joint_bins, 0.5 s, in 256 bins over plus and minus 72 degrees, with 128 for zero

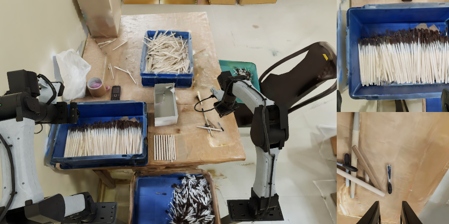R joints 10 126 104 -66 2 -13, 426 -259 96, 3 -3 -100, 40 -92 4, 22. L joints 13 76 98 -84 6 11, 270 376 355, 48 0 -88, 2 -100 1, 98. Camera -112 26 950, 55 -2 -84, -2 -100 1

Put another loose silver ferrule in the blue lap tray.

128 128 128 128 128 128 58 128 128 128 128 128 128 255
